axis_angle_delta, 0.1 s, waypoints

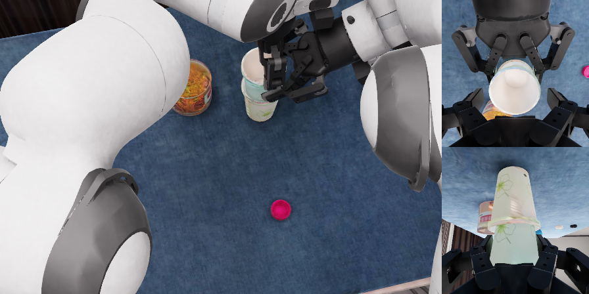R 563 -192 108, 0 87 -50, -100 1 1, 58. L 562 -186 160, -1 0 -100, -100 3 1, 85. Camera 22 -1 1038, 42 -9 -90, -21 -98 0

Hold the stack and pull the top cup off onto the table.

right position: 0.0 0.0 0.0; rotation: 0.42 -0.85 -0.31 0.2; gripper: 5.9
left position: 0.1 0.0 -0.5; rotation: 0.01 -0.34 -0.94 1.6
